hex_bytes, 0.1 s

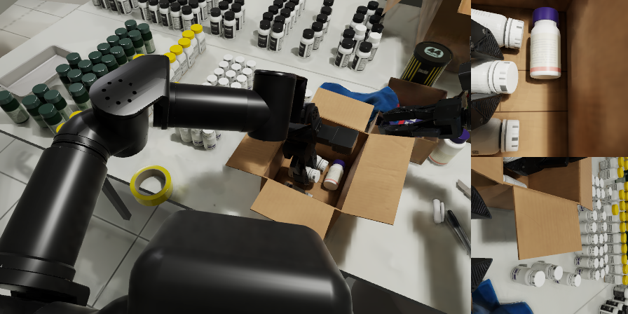R 383 583 522, -72 58 40, 49 1 87, 43. L 191 691 435, 29 96 -3, -49 12 -86, 38. Camera 726, 0 81 58, 100 0 0

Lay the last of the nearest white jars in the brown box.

8008008008008008009518088057FF7FE8077FBA6F
